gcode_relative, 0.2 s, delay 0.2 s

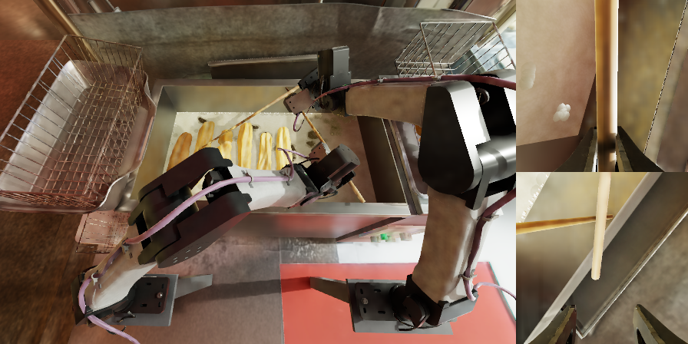R 586 -141 254, 79 14 -59, 41 59 69, 37. L 316 -235 189, 43 -67 -61, 28 -55 79, 9. Camera 62 2 735, 42 2 -91, 2 -100 -1

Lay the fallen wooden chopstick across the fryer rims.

T1 G91 G1 X17.2 Y6.3 Z-15.9 A1.6 B0.6 C-1.6 S36.1
T2 G91 G1 X0.0 Y-0.1 Z2.0 A-0.3 B-0.1 C-0.1 S0.0
